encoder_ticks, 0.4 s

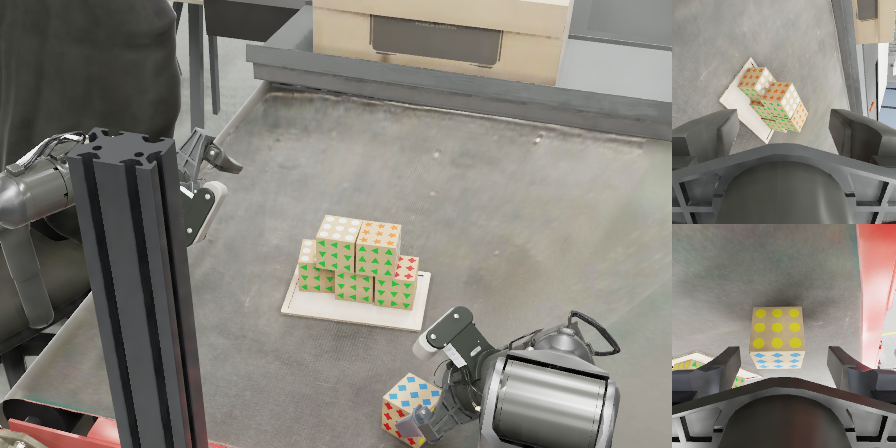R joints -3 78 -35 55 50 -105, 246 -172 66, 26 61 -75, -92 40 1, 86. L joints -24 73 -62 0 28 99, 358 144 229, 75 -34 -58, 46 -37 81, 85. Camera -548 -284 913, 77 23 -59, 28 -96 0
2011,2930,1655,2678,2613,849,86,1771,2878,1348,2053,2363,3174,85

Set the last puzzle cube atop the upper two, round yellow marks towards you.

2070,2999,1671,2764,2549,776,82,1771,2878,1348,2053,2363,3174,85
